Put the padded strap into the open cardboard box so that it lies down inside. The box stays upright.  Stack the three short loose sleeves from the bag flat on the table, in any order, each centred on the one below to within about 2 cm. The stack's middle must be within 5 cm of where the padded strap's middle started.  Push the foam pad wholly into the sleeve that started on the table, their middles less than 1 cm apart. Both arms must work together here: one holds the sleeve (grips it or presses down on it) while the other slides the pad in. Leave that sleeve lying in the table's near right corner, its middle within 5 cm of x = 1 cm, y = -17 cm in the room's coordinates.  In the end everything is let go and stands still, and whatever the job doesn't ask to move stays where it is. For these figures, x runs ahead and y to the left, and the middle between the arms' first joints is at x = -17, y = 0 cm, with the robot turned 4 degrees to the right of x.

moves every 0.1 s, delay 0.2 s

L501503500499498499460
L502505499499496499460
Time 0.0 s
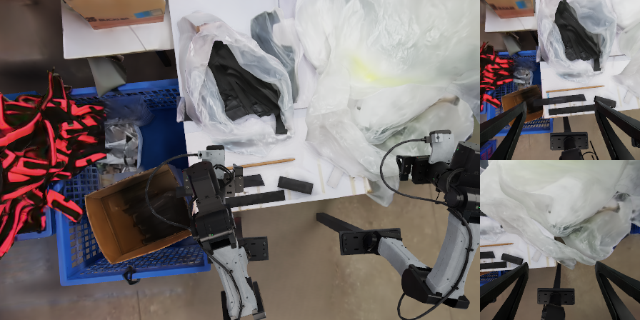C588 R619741262495590542600503506098 L484736256497587549600501505098

L505513498497491497478
L509518498497487495500
L511522497497481493500
L511523496497477493500
L512523495497474492500
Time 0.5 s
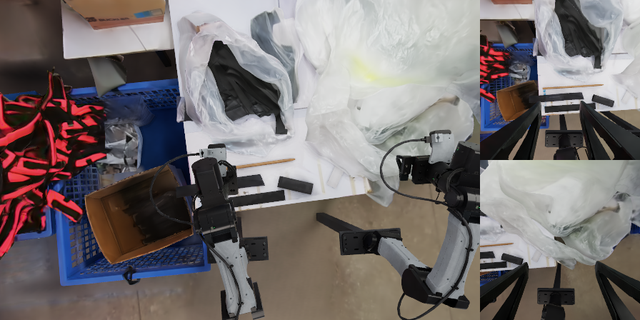C588 R619741262495590542600503506098 L487744255498591542599497513056

L511523495497473492500
L511524495497472492500
L511524496497472492500
L511524496497471492500
L511524496497471492500
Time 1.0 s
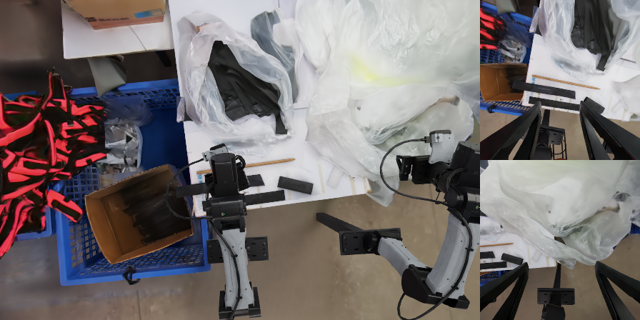C588 R619741262495590542600503506098 L493756253496595531591490540056

L512526496497471492500
L512527497496472492500
L512528497496472492500
L513529498495472492500
L514530498494472492500
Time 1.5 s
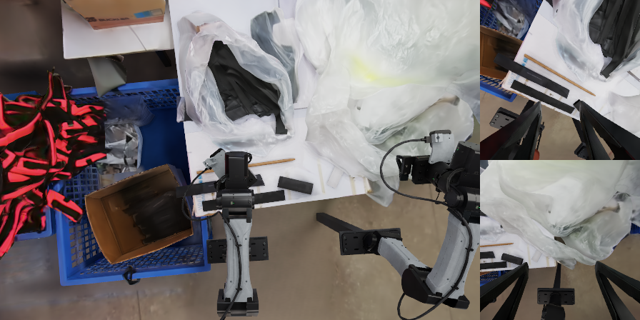C588 R619741262495590542600503506098 L498768251497597523573487568056

L514530498494472492500
L515531498495473491500
L517531497495473490500
L518531496494473490500
L519531496493473489500
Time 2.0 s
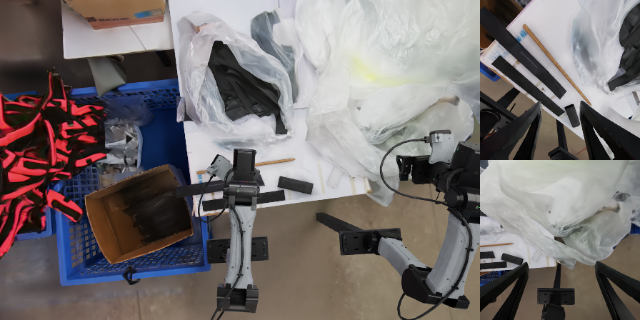C588 R619741262495590542600503506098 L502781249500599513547488588056

L519531496493473489500
L519531496493474489500
L519528496493475490500
L517525496494478491500
L515521496495481492500
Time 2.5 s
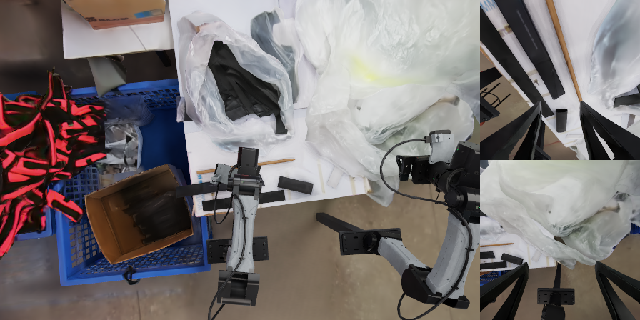C588 R619741262495590542600503506098 L507793248507600505517494598056

L511513497496487494500
L511511497497489495500
L510510499498490495500
L510511498497491496500
L509510497497492496500
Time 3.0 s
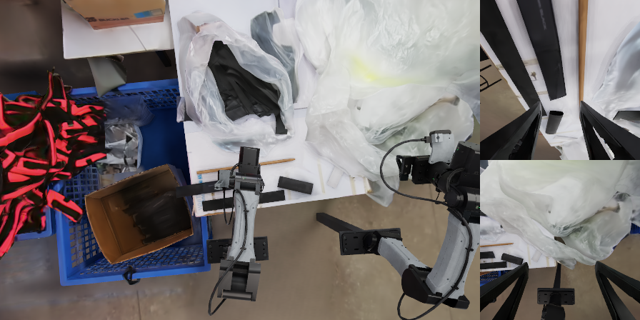C588 R619741262495590542600503506098 L510799247513599503499497600056

L509510498497492496500
L508509498497492496500
L509510498497493496500
L507507498498495497500
L506505498499496498500
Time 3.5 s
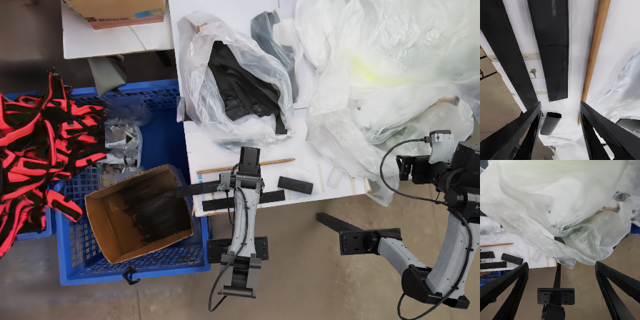C588 R619741262495590542600503506098 L512803246515599501490500600056

L505503499499498498500
L505502499
L505501500
L505501500
L504501500
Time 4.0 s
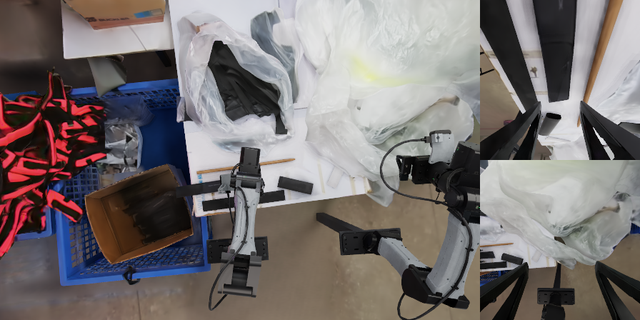C588 R619741262495590542600503506098 L513804246516599501488501599056

L502501500
hold
hold
hold
L500505499
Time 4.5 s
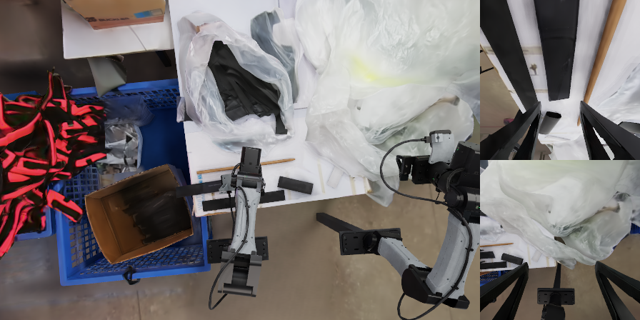C588 R619741262495590542600503506098 L514804246518598500487502599056

L500510498
L500513497500501500500
L500512497
L500510498
L500508499
L500506499
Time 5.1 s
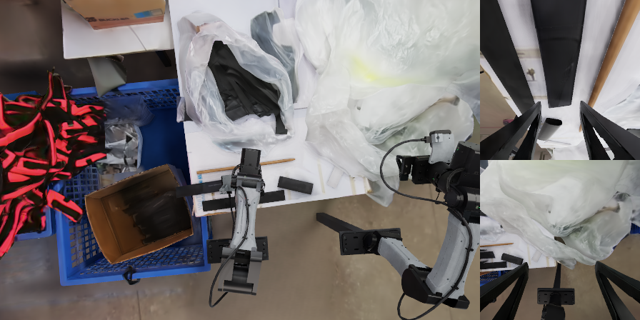C588 R619741262495590542600503506098 L514808245518598501487501599056

L499506499
L499507499
L500506499
L500503499
hold
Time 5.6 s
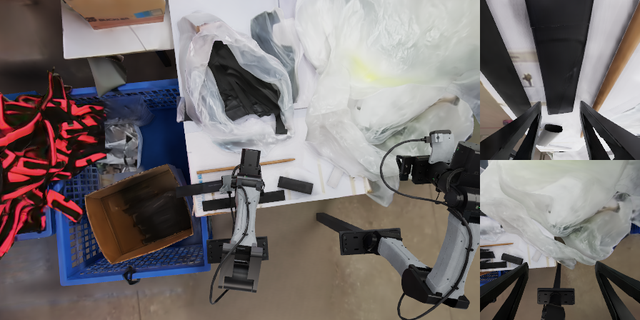C588 R619741262495590542600503506098 L514811245518598501487502599056

hold
hold
L500500500500501500471
L499500500500501500471
L500500500500501500486
L499500500500501500491
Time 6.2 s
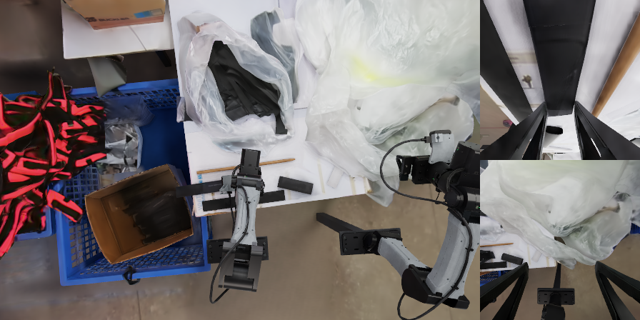C588 R619741262495590542600503506098 L514812245518598501487501599036

L499500500500501500491
L500500500500501500491
hold
hold
L499499500
L499498500
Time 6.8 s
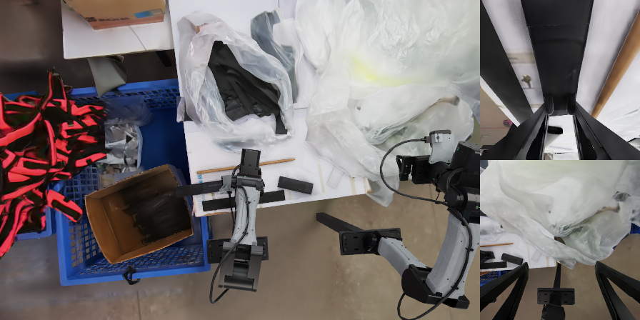C588 R619741262495590542600503506098 L514812245518598501488501599036

L497492500500500502490
L495485500
L491473501500500504490
L488462506503500505490
L481453506504500507494
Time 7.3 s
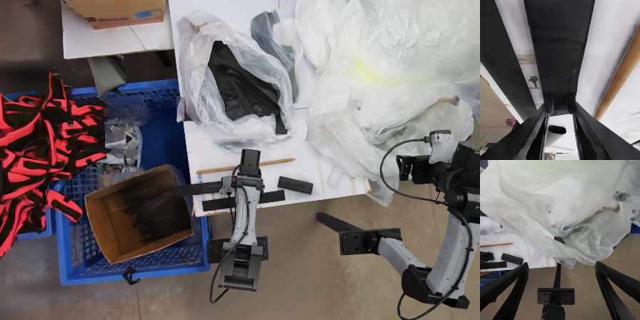C588 R619741262495590542600503506098 L513809243517598497489505599033

L473446509506499509500
L464441510507499511500
L457440508507499512500
L449445505506500513500
L443449503506501514500
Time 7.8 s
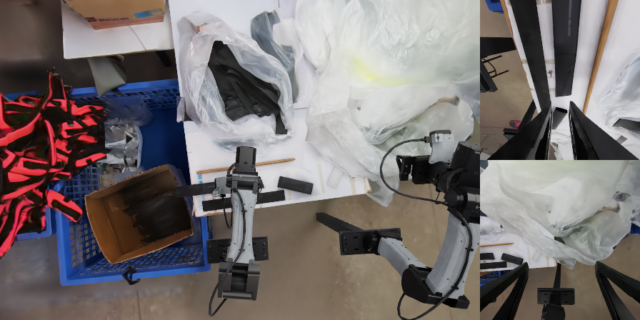C588 R619741262495590542600503506098 L505790242510599493488508599026

L444460500505502513500
L447467499505503512500
L450472496504503511500
L464479497503503509500
L463482496503503509500
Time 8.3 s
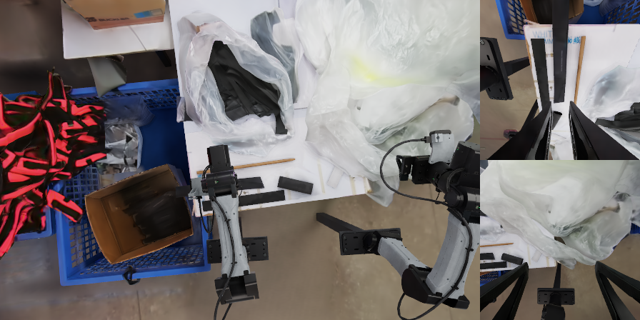C588 R619741262495590542600503506098 L486777242500600495486505599026

L459484494502502509500
L451483492502501509500
L463486493501502508500
L462489492500503508500
L458491492499502508500
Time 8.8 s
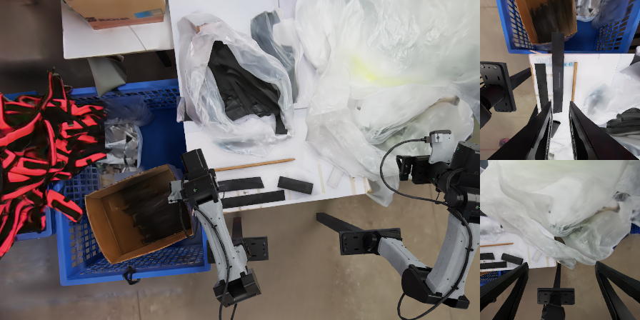C588 R619741262495590542600503506098 L472774240494600498487501599026

L450491490499501508500
L461491493500502508500
L460493493500502508500
L457495491500502508500
L449497489500501508500
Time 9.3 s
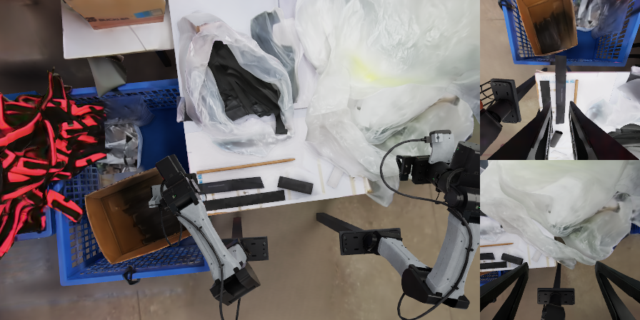C588 R619741262495590542600503506098 L459774237491599496488503599026

L461495490500501507500
L462497490500501508500
L459499489500501509500
L453503484499499509500
L465501486497500506500
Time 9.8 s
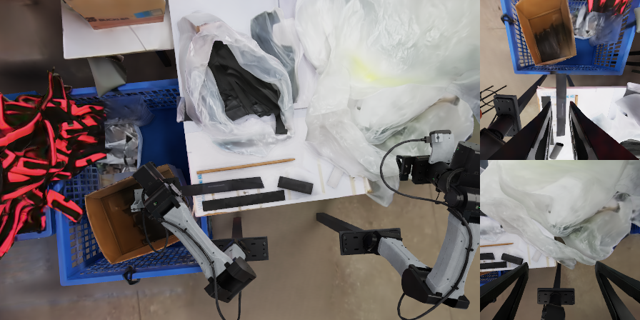C588 R619741262495590542600503506098 L444776235486599498487500599026

L467504484497500506500
L463506484498499507500
L457510480498498508500
L469509482496498505500
L472513480495498504500
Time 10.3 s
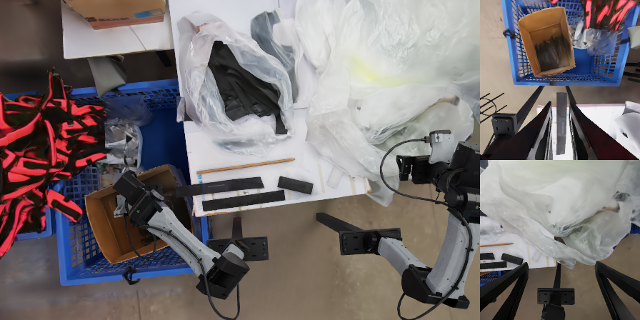C588 R619741262495590542600503506098 L430780231480598499486498599026

L469515479496497505500
L464519475496496506500
L474515478495497504500
L475516478495497504500
L470517478496497505500
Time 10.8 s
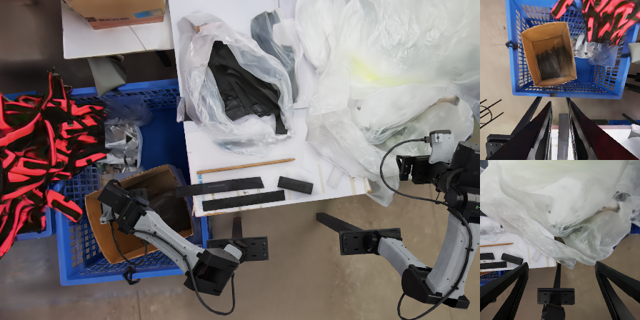C588 R619741262495590542600503506098 L418787226476597496483499599026

L466521473495496505500
L475517476495496504500
L475516477495497504500
L471516477496496505500
L466520474496495505500
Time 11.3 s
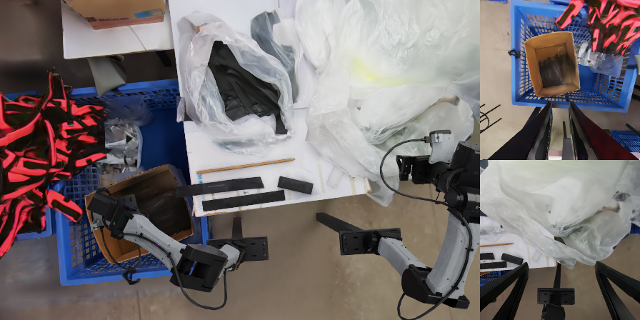C588 R619741262495590542600503506098 L407794221471595495480499598026

L475515477495496503500
L473513478496496504500
L466512478496496507500
L460514475496495507500
L468508478496496506500
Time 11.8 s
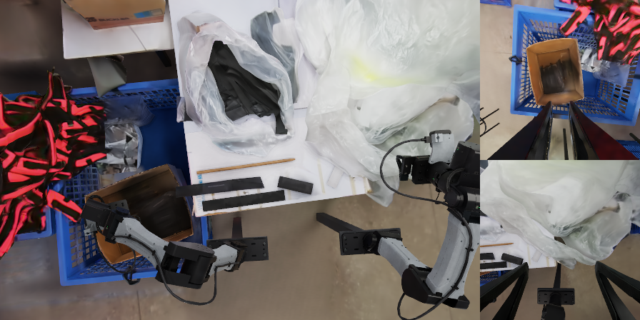C588 R619741262495590542600503506098 L397804215468594492477500597026

L466506480497496507500
L462506479497496508500
L457511476497495508500
L467508478496495506500
L468509479496495506500
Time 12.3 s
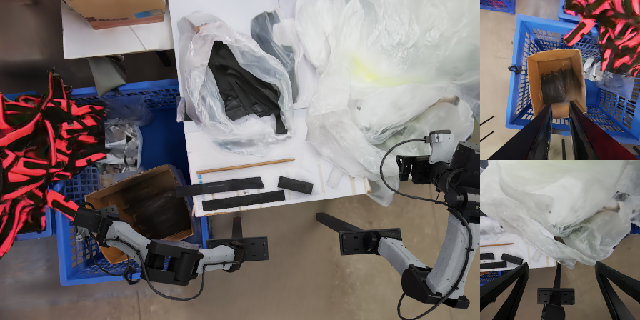C588 R619741262495590542600503506098 L385813209464593490473500596026

L464510480497495507500
L460515477497495508500
L465522475496495507500
L468526476496495506500
L471525479496496505500
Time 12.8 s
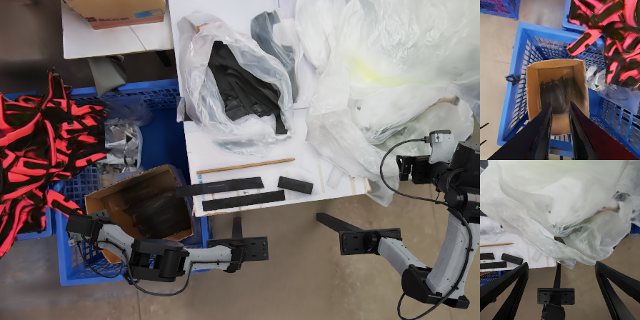C588 R619741262495590542600503506098 L374823204460591487470500595026

L474526481497496505500
L476528483497496505500
L479529484497496505500
L483532485497496504500
L486533486497497503500
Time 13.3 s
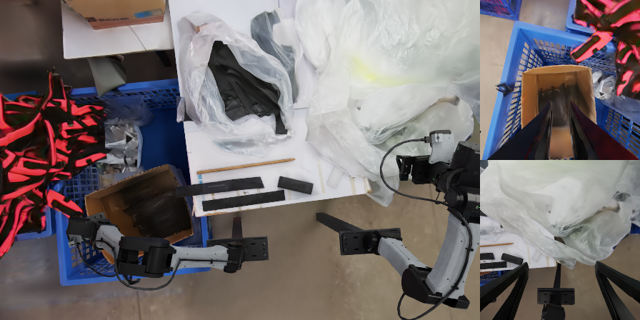C588 R619741262495590542600503506098 L367839201458590486468500595026

L486534487498497503500
L487522488498497503500
L488522488498497503500
L486524489498497504500
L486531489498497504500
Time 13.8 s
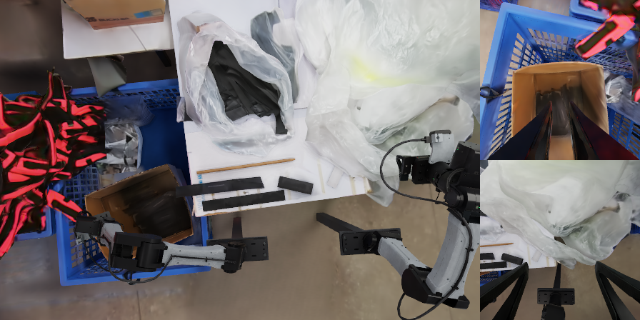C588 R619741262495590542600503506098 L366855200459590485468501595026

L491525489498497503500
L494526490498497502500
L493526492499497502500
L493529493499497502500
L502532495500497500500
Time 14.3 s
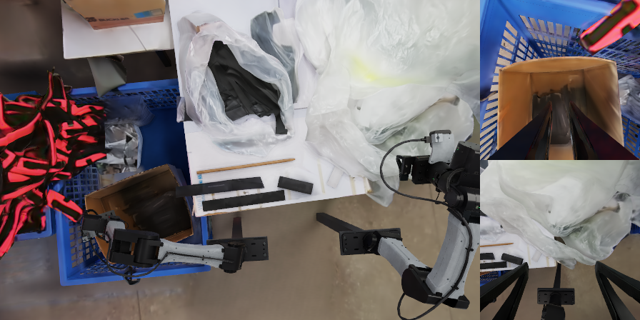C588 R619741262495590542600503506098 L366869200459590485468501595026

L508532498500497499500
L507528501501497500500
L510525505502497499500
L514523508503497498500
L517522512504497497500
